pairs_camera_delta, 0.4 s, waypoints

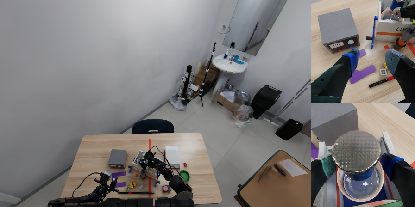R -108 432 1085, -73 -4 68, 57 -58 58, 61. L -271 474 895, 30 -19 93, 93 27 -25, 38. Camera 1222, 2 -70 -71

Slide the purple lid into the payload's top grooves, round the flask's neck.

R: position x=+111 y=+15 z=-80 rotation rx=-0.7 ry=+7.2 rz=+5.7 grip=+1 | L: position x=-32 y=+85 z=+94 rotation rx=+1.9 ry=-12.5 rz=-13.0 grip=+2
